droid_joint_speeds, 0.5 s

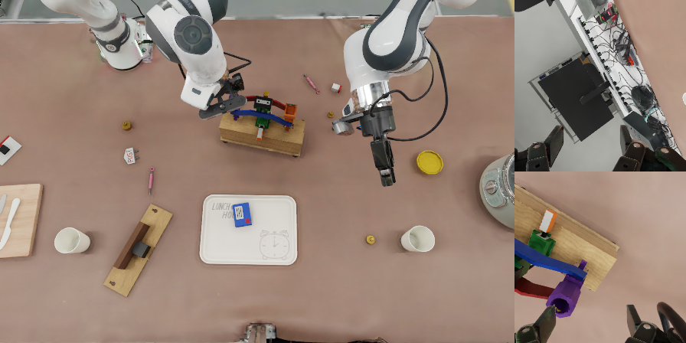R joints 39 7 7 -112 9 111 23, 348 -105 245, -23 1 -97, 35 -93 -9, 74. L joints -38 -1 8 -132 113 137 -13, 622 314 326, 94 19 -29, -35 45 -82, 60. Camera 852 20 1050, -33 -2 -94, -1 100 -2

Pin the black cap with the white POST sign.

[-0.15, -0.24, -0.17, -0.49, -0.15, 0.29, -1.12, 0.12, 0.00, 0.00, 0.00, 0.00, 0.00, 0.00, 0.00, 0.29]
